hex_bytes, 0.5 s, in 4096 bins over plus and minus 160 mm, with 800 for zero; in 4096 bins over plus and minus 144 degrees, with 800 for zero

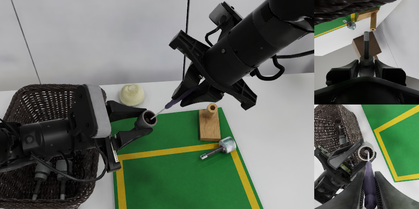R 41 336 357, -55 81 19, 77 58 -28, 10. L -27 422 377, 88 24 41, -29 -41 86, 30. Camera 583, 0 71 71, 100 0 0

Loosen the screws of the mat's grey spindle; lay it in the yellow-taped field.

7FA7F0817801808984FFF7F97FD7FD800800800FFF
